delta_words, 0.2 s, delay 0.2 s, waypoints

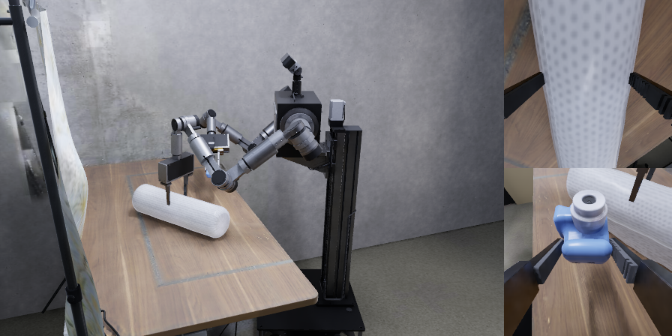R -178 680 1857, 6 62 -78, -100 1 -7, 49. L -302 727 1641, -6 100 5, 56 -1 83, 92. Base. Head 0 46. Camera 841, 0 34 94, 100 0 0

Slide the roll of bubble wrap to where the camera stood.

R down 13 near 1 ccw 1 tipleft 1 close 42 L right 1 up 19 near 6 tipaway 0 B500500501 E500498
